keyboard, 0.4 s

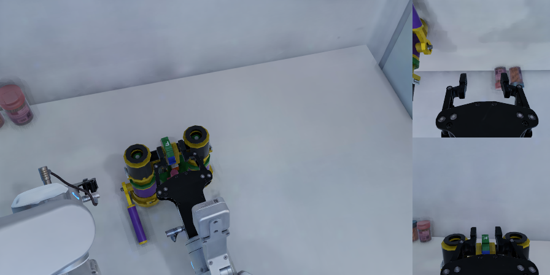R -53 582 343, -35 -25 90, 93 1 36, 28. L -226 633 303, -24 80 56, -93 -3 -36, 49. Camera 744, 0 84 54, 100 0 0

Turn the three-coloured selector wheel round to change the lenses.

R> a4 f8 w9 x1
